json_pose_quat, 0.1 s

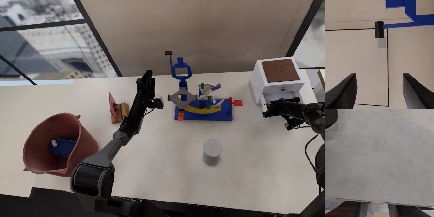R 485 -298 96, 61 32 -73, -49 87 -2, 19. L 482 216 323, 96 -23 14, 14 2 -99, 52. Camera -6 1 892, 50 22 -84, 12 -98 -18
{"right": {"position": [0.485, -0.298, 0.096], "rotation": [0.361, -0.240, 0.897, 0.083], "gripper": 0.019}, "left": {"position": [0.482, 0.216, 0.323], "rotation": [0.481, -0.394, 0.525, -0.581], "gripper": 0.052}}

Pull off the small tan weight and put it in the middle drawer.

{"right": {"position": [0.485, -0.308, 0.096], "rotation": [0.361, -0.225, 0.901, 0.086], "gripper": 0.000}}
